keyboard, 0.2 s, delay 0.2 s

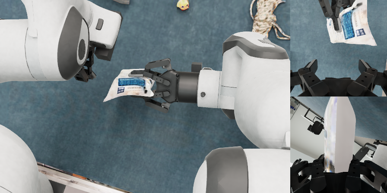R -23 857 248, -98 18 12, -1 54 -84, 37. L -110 776 289, 14 99 -2, -25 2 -97, 85. Camera 1022, 0 97 24, 100 0 0

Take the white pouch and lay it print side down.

R> d6 r5 w3 k5 e2 j3 x37 L> d19 r13 s1 e1 j1
